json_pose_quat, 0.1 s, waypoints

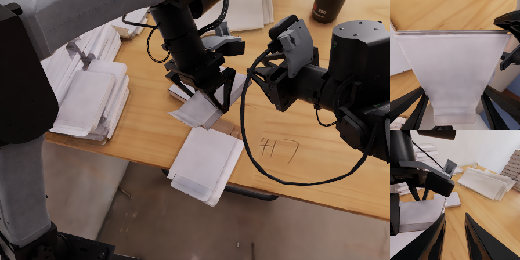R 392 -10 145, 53 76 -37, 83 -56 3, 35. L 327 75 115, -26 -35 -90, -50 -75 43, 87. Camera 40 -10 558, 43 19 -88, 23 -97 -10
{"right": {"position": [0.392, -0.010, 0.145], "rotation": [0.253, -0.729, -0.395, -0.499], "gripper": 0.035}, "left": {"position": [0.327, 0.075, 0.115], "rotation": [0.209, 0.933, -0.284, -0.076], "gripper": 0.087}}

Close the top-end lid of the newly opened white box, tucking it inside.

{"right": {"position": [0.389, -0.014, 0.124], "rotation": [0.252, -0.743, -0.398, -0.476], "gripper": 0.036}, "left": {"position": [0.326, 0.075, 0.114], "rotation": [0.208, 0.932, -0.286, -0.079], "gripper": 0.083}}
